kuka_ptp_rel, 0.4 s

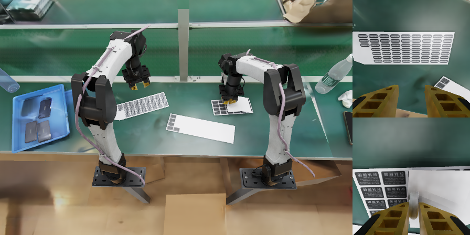R joints 19 120 88 -63 0 16, 351 -175 37, -8 -3 -100, 6 -100 2, 8. L joints -11 108 98 -79 1 -31, 352 225 156, 3 -1 -100, 34 -94 2, 29. Camera -187 46 847, 49 3 -87, 2 -100 -2

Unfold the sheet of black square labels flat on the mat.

R: PTP_REL {A1 -10.04, A2 -4.91, A3 6.04, A4 -9.73, A5 0.07, A6 -10.80}
R: GRIP(0.0)
L: GRIP(30.1)
